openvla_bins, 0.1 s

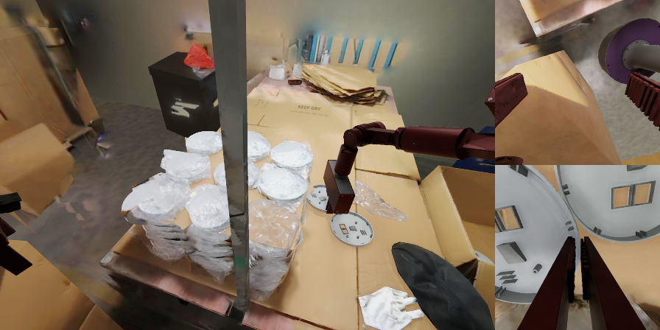R 288 155 824, 1 77 64, -5 64 -77, 4. L -391 136 389, 5 77 64, 77 38 -52, 92. Base. Camera 692, -1 -77 -64

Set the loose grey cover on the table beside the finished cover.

128 128 128 128 129 128 0 128 128 128 128 128 128 255 128 128 128
